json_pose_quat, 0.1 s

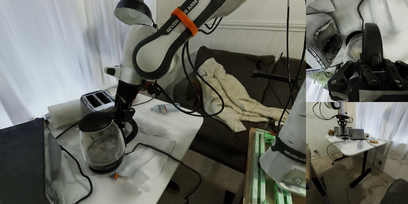R 566 243 194, 15 29 -95, -88 48 0, 41. Camera 223 560 552, 45 -73 -51, -85 -52 0
{"arm": {"position": [0.566, 0.243, 0.194], "rotation": [0.140, -0.501, 0.850, 0.085], "gripper": 0.041}}

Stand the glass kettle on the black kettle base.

{"arm": {"position": [0.575, 0.244, 0.198], "rotation": [0.148, -0.505, 0.846, 0.091], "gripper": 0.002}}
